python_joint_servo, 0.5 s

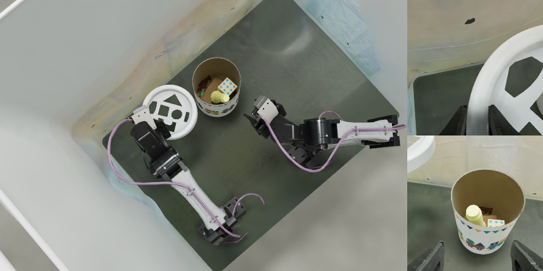R joints 53 58 73 -54 35 24, 237 -75 355, 84 16 -52, 20 -98 3, 51. L joints 0 92 101 -57 7 7, 423 211 326, 66 -11 -74, -17 -99 0, 16. Camera 182 172 1480, 8 -7 -99, -64 -77 0
right.servo_j([0.917, 1.017, 1.269, -0.943, 0.607, 0.413])
right.gripper.move(0.051)
left.servo_j([-0.002, 1.604, 1.755, -0.994, 0.115, 0.128])
left.gripper.move(0.016)

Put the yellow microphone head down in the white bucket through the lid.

right.servo_j([0.911, 1.008, 1.286, -0.961, 0.623, 0.428])
right.gripper.move(0.052)
left.servo_j([-0.158, 1.614, 1.733, -0.926, 0.215, 0.229])
left.gripper.move(0.000)
